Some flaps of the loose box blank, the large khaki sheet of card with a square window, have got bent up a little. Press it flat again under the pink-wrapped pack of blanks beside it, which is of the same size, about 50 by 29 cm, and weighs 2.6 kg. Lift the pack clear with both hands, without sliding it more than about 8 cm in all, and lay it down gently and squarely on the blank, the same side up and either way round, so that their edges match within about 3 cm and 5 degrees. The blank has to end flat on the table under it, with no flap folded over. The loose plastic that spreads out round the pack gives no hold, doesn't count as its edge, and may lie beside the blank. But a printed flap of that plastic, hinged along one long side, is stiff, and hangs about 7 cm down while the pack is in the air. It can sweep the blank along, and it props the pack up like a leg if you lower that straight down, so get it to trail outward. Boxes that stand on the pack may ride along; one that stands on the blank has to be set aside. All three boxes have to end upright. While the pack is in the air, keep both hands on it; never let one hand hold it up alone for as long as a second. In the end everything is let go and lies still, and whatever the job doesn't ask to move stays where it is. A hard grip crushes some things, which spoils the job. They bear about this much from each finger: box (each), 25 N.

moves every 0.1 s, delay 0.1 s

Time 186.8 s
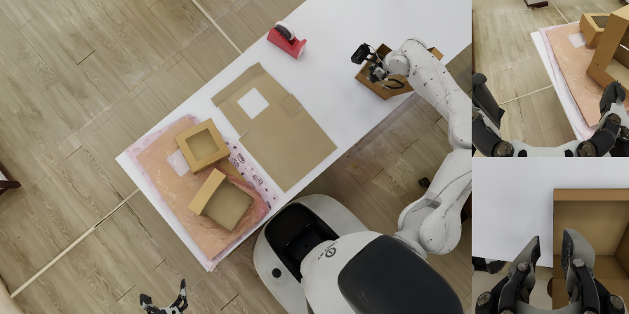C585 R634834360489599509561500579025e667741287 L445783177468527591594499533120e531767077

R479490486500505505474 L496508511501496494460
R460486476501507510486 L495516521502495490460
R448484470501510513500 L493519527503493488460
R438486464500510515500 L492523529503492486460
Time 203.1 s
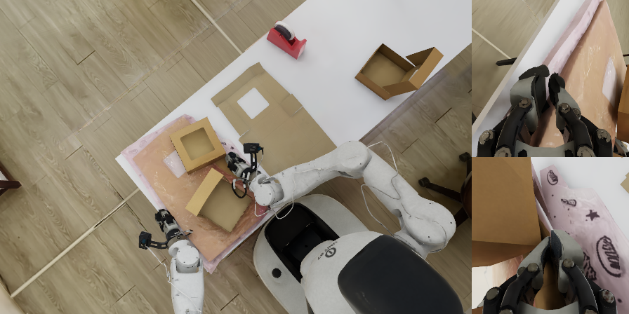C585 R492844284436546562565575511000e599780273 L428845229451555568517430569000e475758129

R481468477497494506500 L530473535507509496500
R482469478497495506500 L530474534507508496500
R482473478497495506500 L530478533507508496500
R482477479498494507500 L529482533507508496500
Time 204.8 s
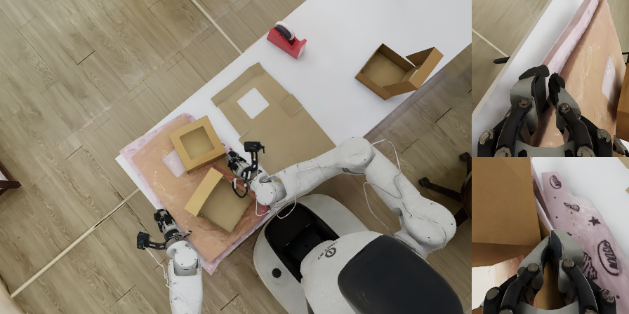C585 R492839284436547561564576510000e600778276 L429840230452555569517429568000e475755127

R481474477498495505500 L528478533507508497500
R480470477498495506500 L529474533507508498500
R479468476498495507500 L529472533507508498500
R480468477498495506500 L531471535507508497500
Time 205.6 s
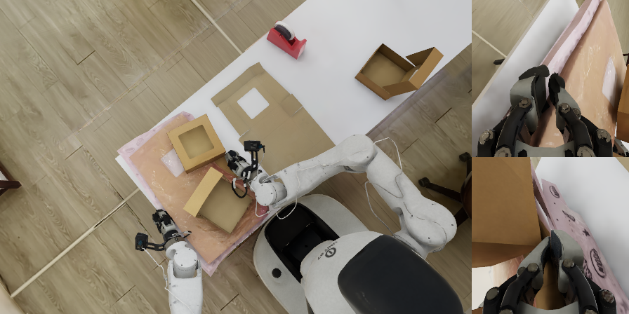C585 R492833284436547561565575510000e601776278 L429834230451555568516430569000e475752124

R487468480498495506500 L539471539507509497500
R490469482497494506500 L542472540507509496500
R492469483497494506500 L543472541507509496500
R493470484498494506500 L544472541507509497500
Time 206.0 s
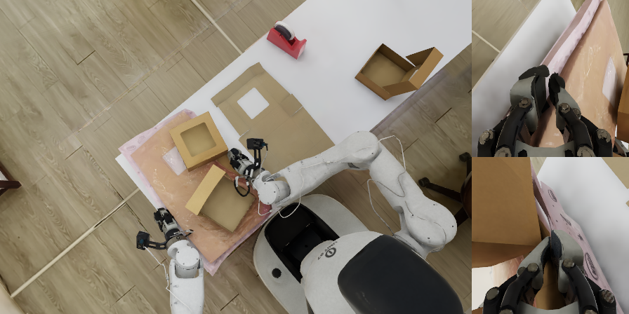C585 R495829286437547562565575509000e604774280 L431830232451556568516430569000e475751123

R493470484498494506500 L545472541507509497500
R493471484498494506500 L546473541507509497500
R493470485498494507500 L546472542507509497500
R494470486498495506500 L547472542507509497500
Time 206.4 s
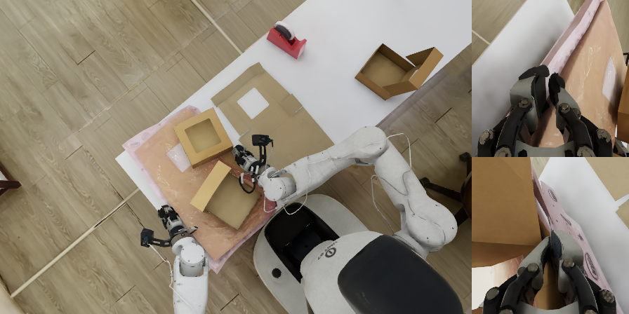C585 R500825289437547562565575510000e609772284 L436827235451556567516430570000e475750124

R494470486498495506500 L548472542508509497500
R495471486498494506500 L549473542508509497500
R496472487498494506500 L550474543507510496500
R497474488498494506500 L552475543507510496500
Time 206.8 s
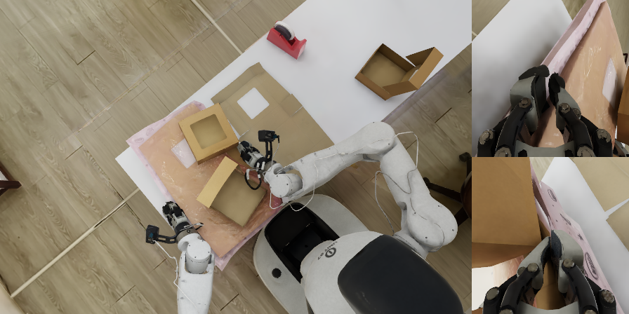C585 R505822292437547562565575509000e614770286 L441824238451555567516430569000e474750125

R498475488498493506500 L552476542507509497500
R498476489498493506500 L554478543507509497500
R499478489499493506500 L555479542507509497500
R499480489499493506500 L556481541506509496500
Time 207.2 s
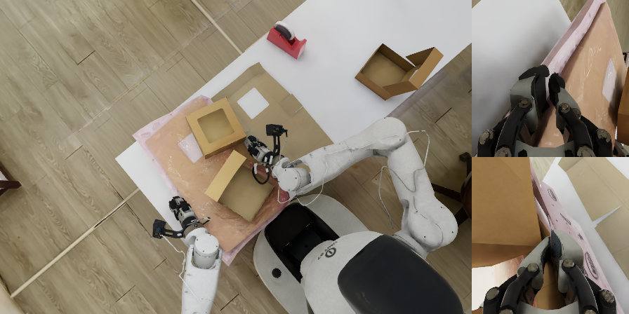C585 R511820297437547562565575509000e621768289 L447821243450555567516430569000e474751129

R499481489498493506500 L557482540506509496500
R499480489498493506500 L556482540507509496500
R498479489498493507500 L556482540507509496500
R498480489498493507500 L556483539506509496500
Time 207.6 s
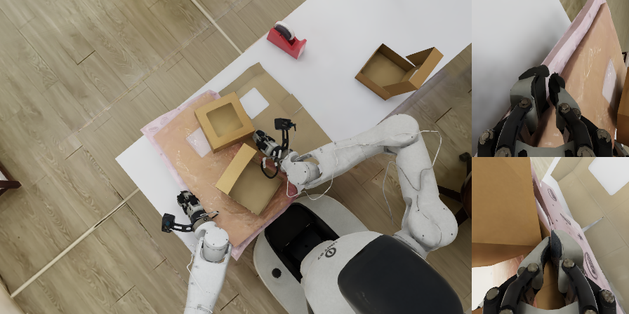C585 R519820302437547561565575509000e630766291 L455821248450555567516430569000e474753134

R498480489499493506500 L556483538506508496500
R497480489499492506500 L556482537507508495500
R497480489498492507500 L556482537507509495500
R497480489498493507500 L556482536506509496500
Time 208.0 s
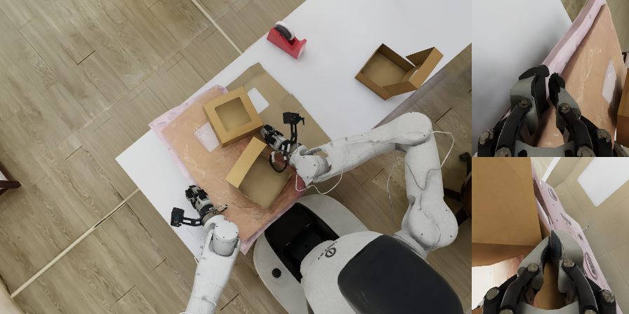C585 R526820307436547561565575510000e638763292 L462821253449555566515430569000e474756140

R497480488499493507500 L555482536506508496500
R496479488499492507500 L555482535506508496500
R495479488498492506500 L555483534506508496500
R489479484498492506500 L546483529506508495500
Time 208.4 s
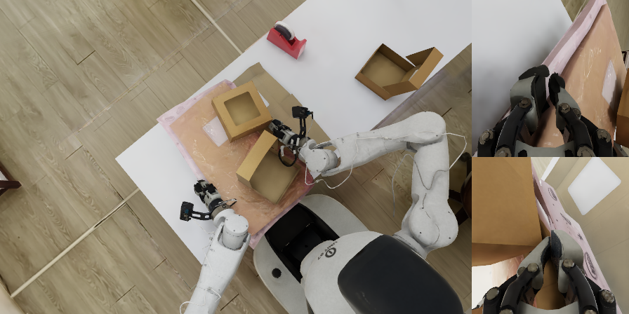C585 R534821312436548561565575510000e646761291 L470821258449555566515430570000e475759146

R487479483499492507500 L543483527506508495500
R488479483499492507500 L542483527506507496500
R489480485499493507500 L544483527506507496500
R485480482499493507500 L537483524506507496500
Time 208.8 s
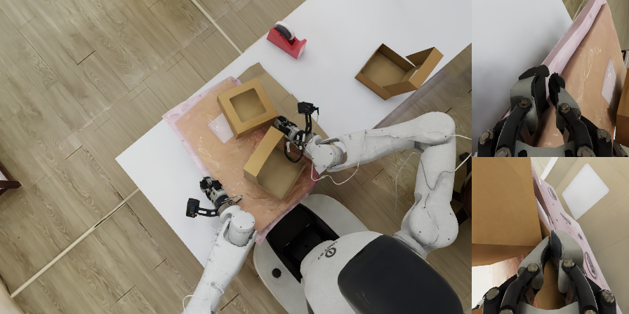C585 R538820315436548560566575510000e651759291 L475821261449555566515430569000e475760150

R484479482498492507500 L534484522506507496500
R485479483498492507500 L534484521506507496500
R486479485499493507500 L534484522506507496500
R485479485500494507500 L532483521506506496500
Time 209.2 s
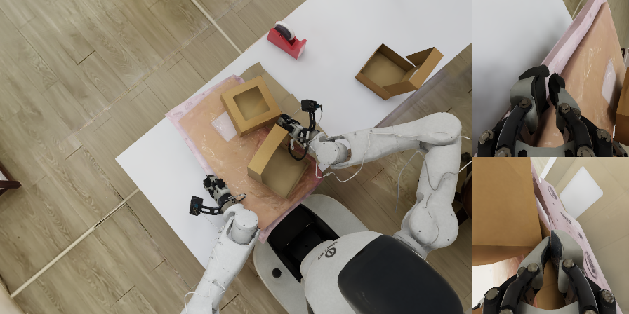C585 R541820316435548559565575510000e655758290 L477821262450555567515429569000e476761151

R483480484500494506500 L530484519505506497500
R483480484499494506500 L529484519505506497500
R485481485499493506500 L530484519505506497500
R485481485500494506500 L530484519505506497500
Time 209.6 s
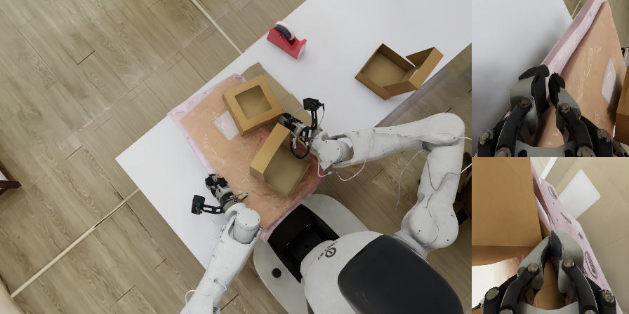C585 R543820317435548558565575511000e657757290 L479821263451555567515429569000e476762152

R483481484500494506500 L527484518505505497500
R481480483500494506500 L525484517506505497500
R480481483499494506500 L524484517506506497500
R480481482499494506500 L523484516505506497500
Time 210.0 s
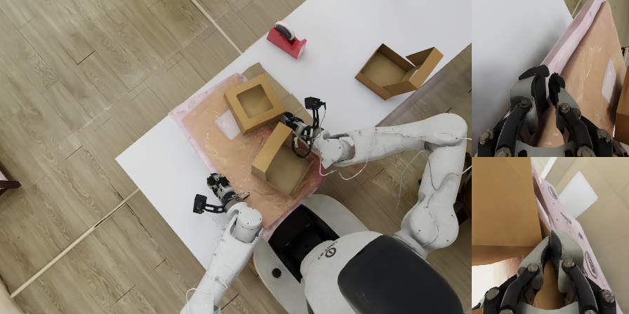C585 R544820318434548558565575511000e658757289 L480821264451555567515429569000e477762153

R480481482499494506500 L523484516505505497500
R481481483500494506500 L523484516505505497500
R481481483500494506500 L522484516505505497500
R481481483500495506500 L523483516505506497500
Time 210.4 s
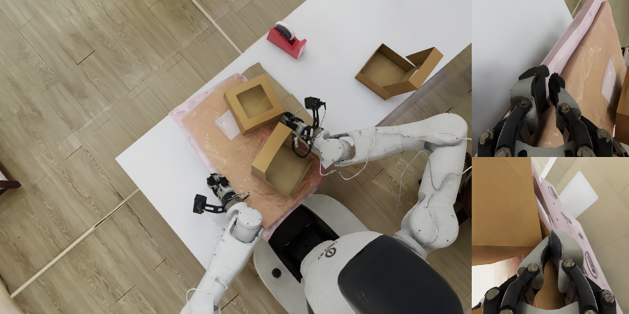C585 R544820318434548558565575511000e658757289 L480821263451555567515429569000e477762153

R481481483499495506500 L523483516506506497500
R480482483499494506500 L522483516506505498500
R480482483499494506500 L522483516505505498500
R480481484500495506500 L523484516505505497500
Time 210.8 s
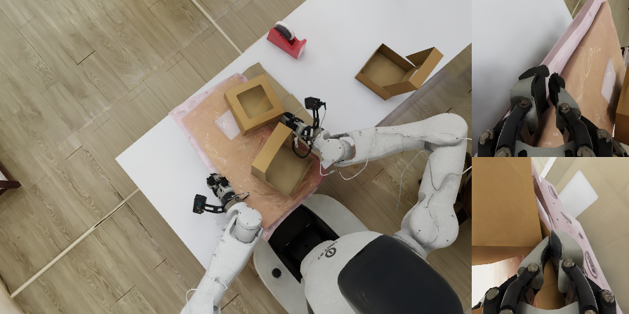C585 R544820317434548558565575511000e658757289 L480821263451555567515429569000e476762153

R481481484500495506500 L524484516505506497500
R481481484500495506500 L523484517505506497500
R481481484500494506500 L523484516505506497500
R480481483500494506500 L523483516505505497500
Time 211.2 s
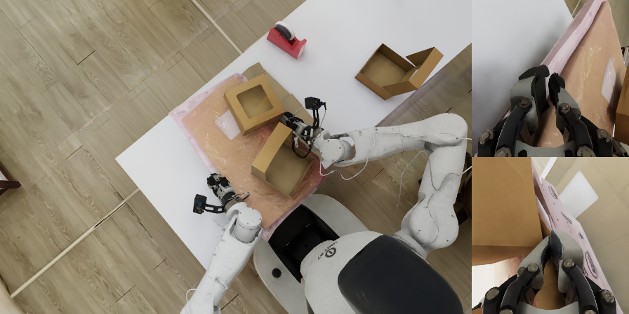C585 R544820318434548558565575511000e658757289 L480821263451555567515429569000e476762153

R480482483499494506500 L522483516506505498500
R480482483499495506500 L522483516506505498500
R480481483500495506500 L523483516505506498500
R480481484500495506500 L523484516505506497500
